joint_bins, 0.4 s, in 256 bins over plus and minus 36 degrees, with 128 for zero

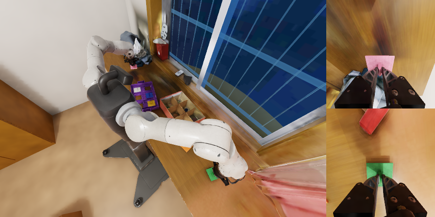R joints 55 -32 -131 -84 136 28 15, 194 -596 39, 1 0 -100, -48 -88 0, 7. L joints -29 -33 69 -64 8 -22 -41, 473 591 122, 20 32 -93, -85 53 0, 7. Camera -110 -435 913, 41 40 -82, 70 -71 0

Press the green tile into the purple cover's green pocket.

139 116 116 121 130 131 135 0 128 128 128 128 128 128 128 0
